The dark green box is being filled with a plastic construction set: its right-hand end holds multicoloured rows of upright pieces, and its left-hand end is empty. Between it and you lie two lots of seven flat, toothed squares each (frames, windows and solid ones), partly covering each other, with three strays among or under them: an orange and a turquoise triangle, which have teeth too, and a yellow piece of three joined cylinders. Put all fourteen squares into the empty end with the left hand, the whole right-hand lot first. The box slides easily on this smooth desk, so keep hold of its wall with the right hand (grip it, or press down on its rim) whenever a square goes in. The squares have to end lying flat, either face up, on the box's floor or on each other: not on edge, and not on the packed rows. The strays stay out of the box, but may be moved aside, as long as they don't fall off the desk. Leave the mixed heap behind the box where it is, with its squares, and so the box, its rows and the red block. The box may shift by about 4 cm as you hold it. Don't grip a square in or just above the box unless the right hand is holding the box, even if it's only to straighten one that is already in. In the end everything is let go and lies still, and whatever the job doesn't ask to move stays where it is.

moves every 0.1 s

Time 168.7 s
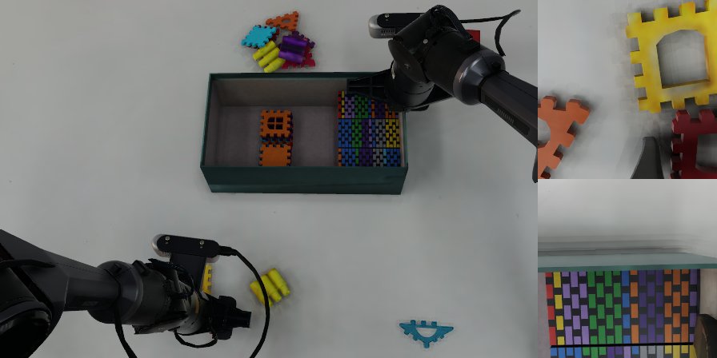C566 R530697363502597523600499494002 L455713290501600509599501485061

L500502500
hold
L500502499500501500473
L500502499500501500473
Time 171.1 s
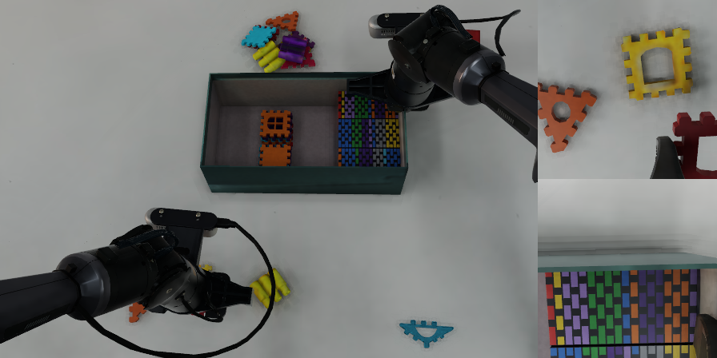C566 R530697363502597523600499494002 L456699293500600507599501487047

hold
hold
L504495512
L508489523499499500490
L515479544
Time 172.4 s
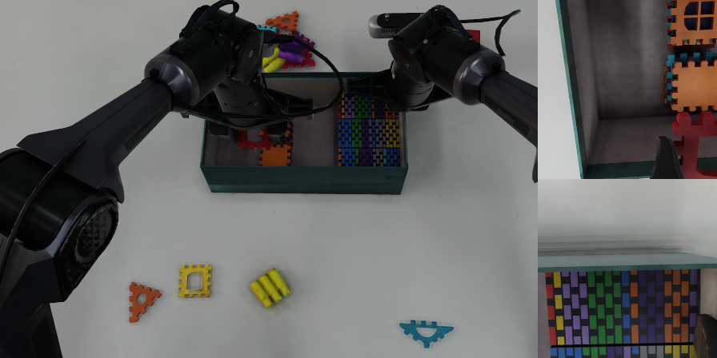C566 R530697363502597523600499494002 L477683346502600505600498492047

L519509557504499497490
L512525538501499499490
L508540524497499501490
L503550510493500503490
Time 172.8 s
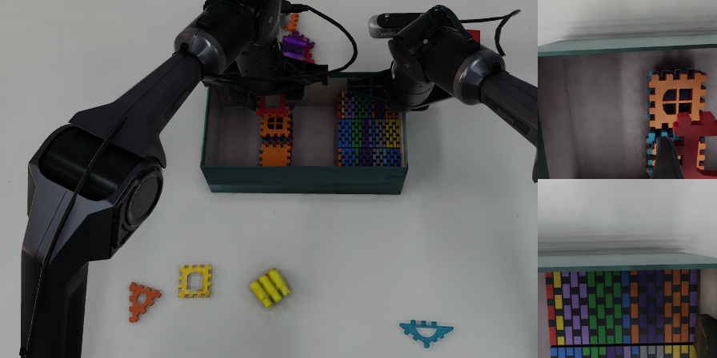C566 R530697363502597523600499494002 L483690362504600507600497493047

L500552503492500504490
L499541500494500503490
L499530500496500502490
L499518501
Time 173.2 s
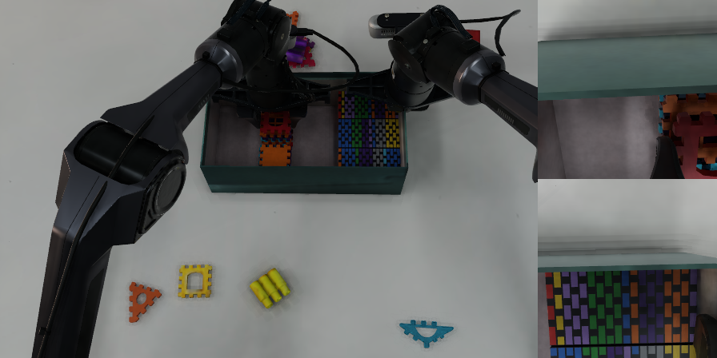C566 R530697363502597523600499494002 L483703362500600500600500493047

L499511502
L500507501500499500514
L500506501500499500511
L499506500499499500507
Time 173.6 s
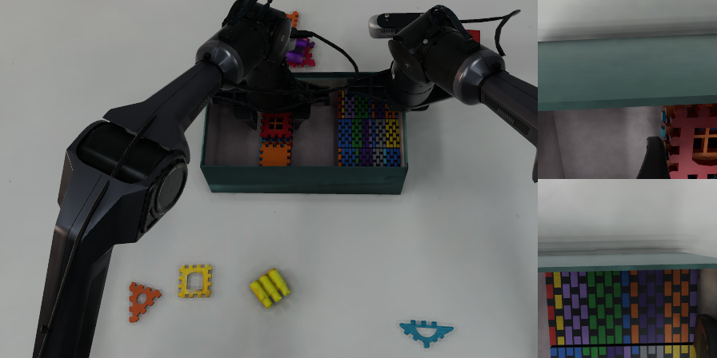C566 R530697363502597523600499494002 L483703362500600500600500493057

L499506501
L500506501
L500505500
L500503500
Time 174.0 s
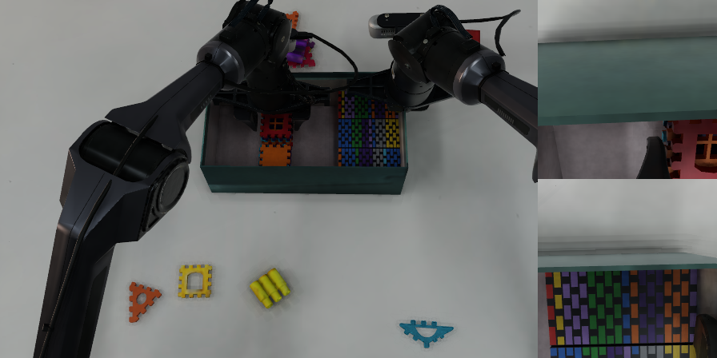C566 R530697363502597523600499494002 L483705362500600499600500493057

hold
hold
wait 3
L499487500502500500500
L499475499503500499500
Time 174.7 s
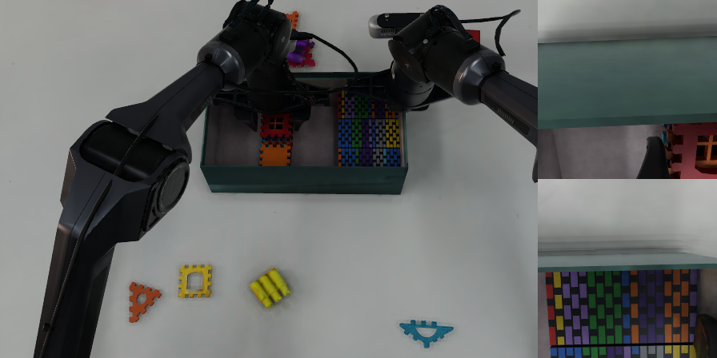C566 R530697363502597523600499494002 L483704362500600499600500493057

L498458497506500498500
L497444496508500497500
L491452482505500499500
L484465469500499501500
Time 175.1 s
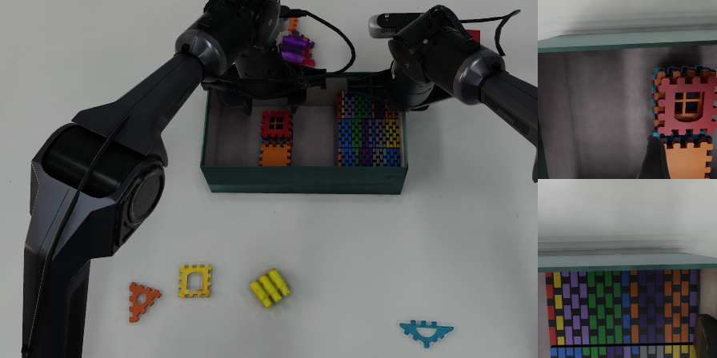C566 R530697363502597523600499494002 L481689360503600505600497494057

L474483447495499504500
L467495433492499505500
L464500425495499503504
L464500425499499501500
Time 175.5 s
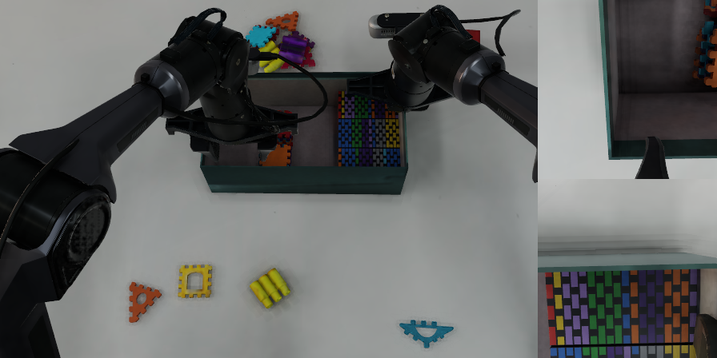C566 R530697363502597523600499494002 L469687338499600496600501495059

L465503427502499500500
L466505428502499500500
L468510433
L471514437502499500500
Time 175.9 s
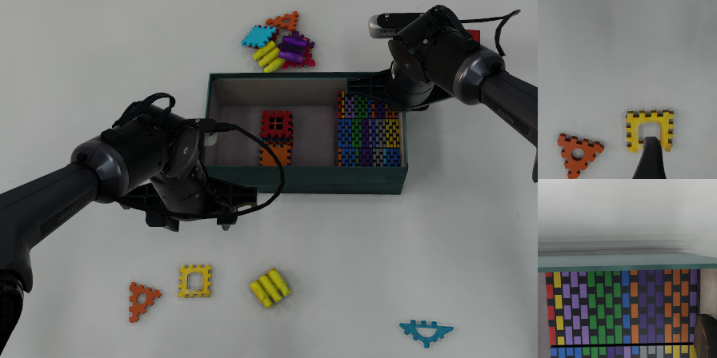C566 R530697363502597523600499494002 L458688316499600496600501497060

L478521452
L485526465
L492524482
L496518491
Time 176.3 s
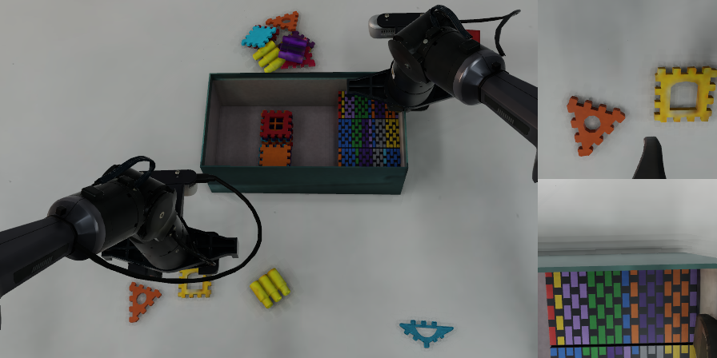C566 R530697363502597523600499494002 L452695303499600497600501499060

L499510497
L499507497
L498505496
L498504495
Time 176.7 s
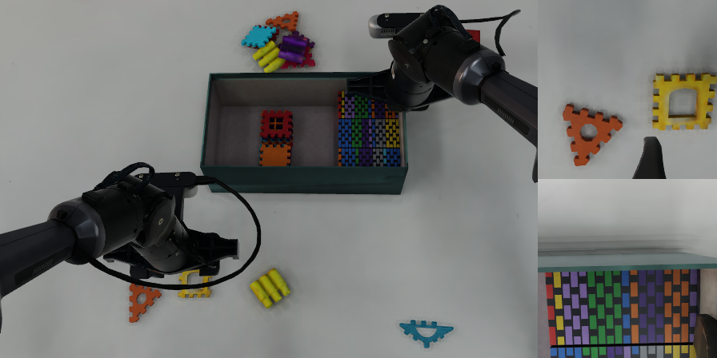C566 R530697363502597523600499494002 L452697303500600499600500499060

L498504495
L498504496
L498503496
L499502498
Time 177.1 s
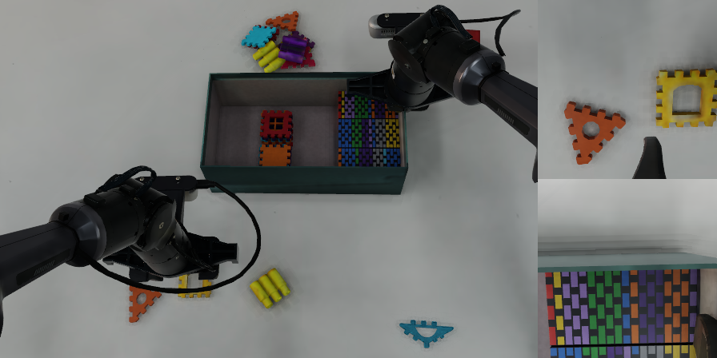C566 R530697363502597523600499494002 L452698302499600499600501498060

hold
hold
hold
L500511500
L500522501
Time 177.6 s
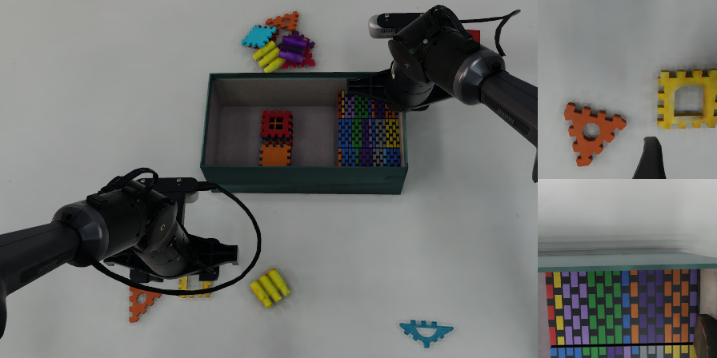C566 R530697363502597523600499494002 L452700302499600498600501498060

L501532501
L501536503
L501529503
L501520503
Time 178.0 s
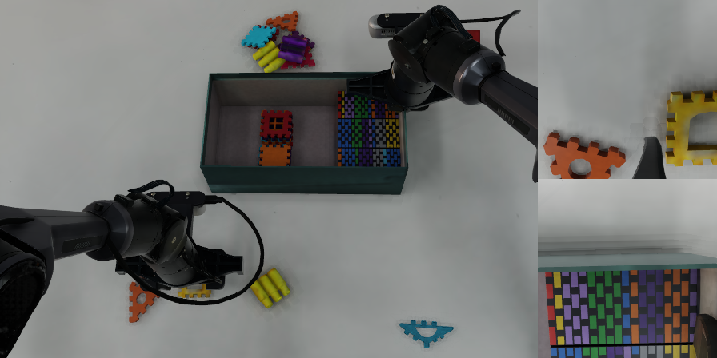C566 R530697363502597523600499494002 L452710302499600498600501497060

L501512503
L500508502
L499506501
L499504500
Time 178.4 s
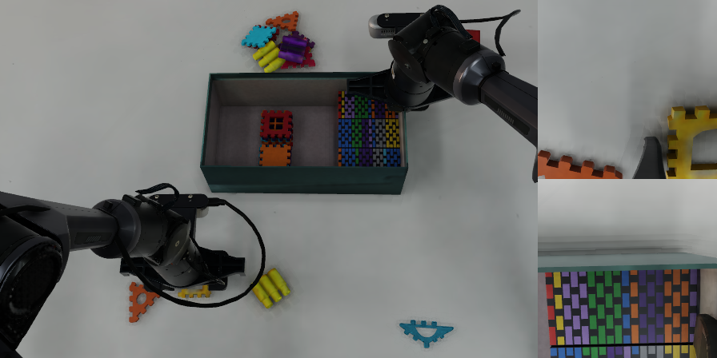C566 R530697363502597523600499494002 L452713303499600499600501497060

L499503500
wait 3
L499500500
L499499500
L499499500500499500474
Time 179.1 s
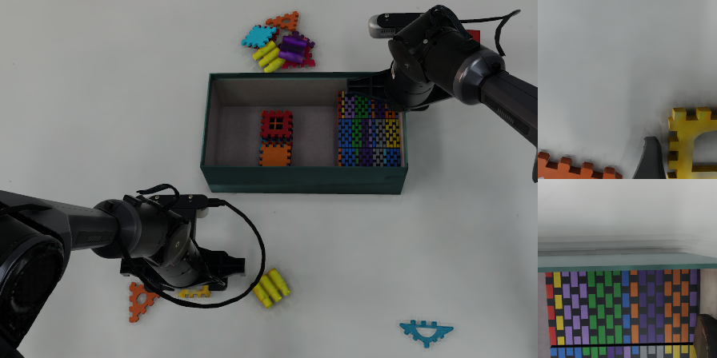C566 R530697363502597523600499494002 L452713303499600499600501497055

L499499500500499500474
L499499500500499500485
L499499500500500500489
L499499500500500500489
L499500500500500500489
L499490500
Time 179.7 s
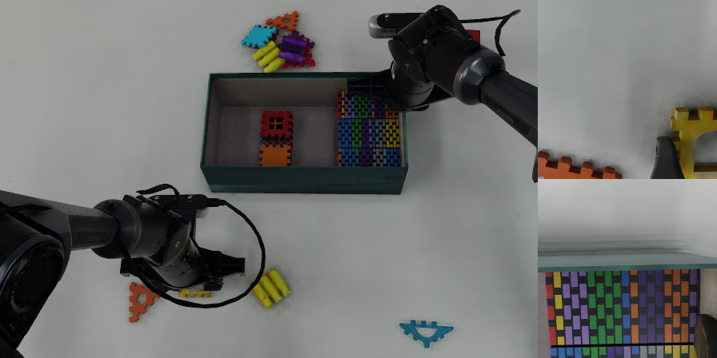C566 R530697363502597523600499494002 L452713303499600499600501498047

L499480500
L503467504
L506459508
L508464511
